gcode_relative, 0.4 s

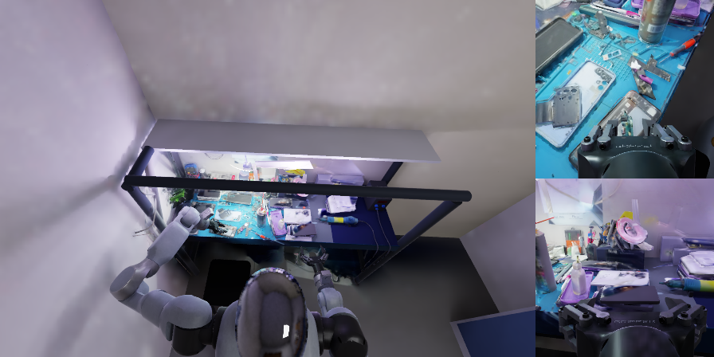R 416 -219 109, 95 14 -29, 15 -99 0, 102. L 520 267 41, 26 -45 -85, -86 -51 1, 37. Camera -64 15 1239, 64 1 -77, 4 -100 2

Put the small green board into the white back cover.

T2 G91 G1 X2.1 Y1.9 Z-10.4 A0.0 B0.0 C0.0 S35.9
